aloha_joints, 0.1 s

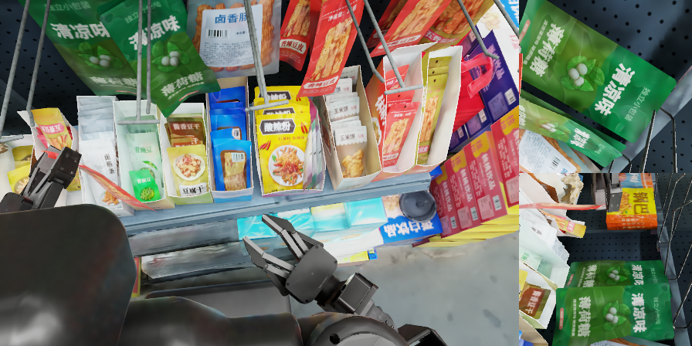R joints 87 -32 -16 -142 -21 -37 24, 158 -171 230, 72 70 0, 70 -72 -1, 38. L joints 41 64 -22 -155 46 -26 30, 294 121 282, 90 -42 3, -37 -75 55, 45. Camera 63 -156 753, 35 -4 -94, -10 -100 1
[0.711, 1.124, -0.385, -2.707, 0.799, -0.447, 0.529, 0.42, 1.514, -0.565, -0.284, -2.480, -0.367, -0.652, 0.424, 0.36]

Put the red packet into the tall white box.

[0.826, 1.223, -0.272, -2.707, 0.699, -0.501, 0.662, 0.00, 1.514, -0.565, -0.284, -2.480, -0.367, -0.652, 0.424, 0.37]
